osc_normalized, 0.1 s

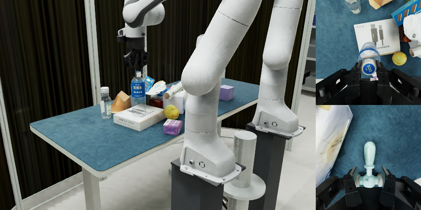R 341 -181 65, -1 0 -100, -47 -88 0, 51. L 409 200 256, -1 -1 -100, 3 -100 1, 27. Camera -605 1005 564, 69 -64 -34, -68 -74 0

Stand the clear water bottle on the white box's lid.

[0.001, 0.001, -0.003, 0.000, 0.000, 0.000, -0.20, 0.000, 0.000, 0.000, 0.000, 0.000, 0.000, 0.99]
